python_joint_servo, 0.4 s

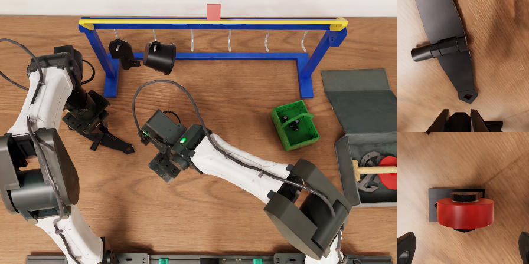R joints 53 114 81 -37 -1 1, 273 99 70, 19 25 -95, 78 -62 -1, 85. L joints 8 114 88 -71 7 -42, 345 285 92, -11 -14 -98, 78 -62 0, 16. Camera 42 35 898, 34 -1 -94, 0 -100 0
right.servo_j([0.931, 1.997, 1.406, -0.644, -0.009, 0.009])
right.gripper.move(0.085)
left.servo_j([0.137, 1.991, 1.535, -1.234, 0.124, -0.734])
left.gripper.move(0.016)

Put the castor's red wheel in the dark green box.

right.servo_j([0.938, 1.987, 1.415, -0.630, 0.001, 0.028])
left.servo_j([0.137, 1.991, 1.534, -1.233, 0.124, -0.737])
left.gripper.move(0.012)
